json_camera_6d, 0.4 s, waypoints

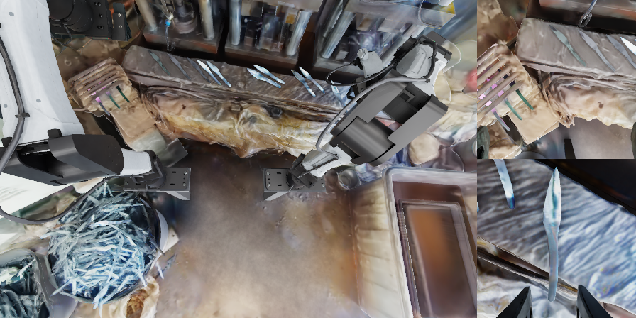R 373 -210 676, -10 -5 99, 95 -30 8, 32. L -301 -286 472, -6 -23 97, 100 0 7, 98. Camera 1216, 5 -28 -96
{"right": {"position": [0.373, -0.210, 0.676], "rotation": [-0.299, -0.951, -0.075, 0.949, -0.305, 0.077], "gripper": 0.032}, "left": {"position": [-0.301, -0.286, 0.472], "rotation": [0.020, -0.972, -0.234, 0.998, 0.005, 0.065], "gripper": 0.098}}

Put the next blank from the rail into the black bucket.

{"right": {"position": [0.364, -0.207, 0.745], "rotation": [-0.329, -0.941, -0.086, 0.936, -0.337, 0.105], "gripper": 0.032}, "left": {"position": [-0.301, -0.285, 0.472], "rotation": [0.020, -0.972, -0.234, 0.998, 0.005, 0.065], "gripper": 0.098}}
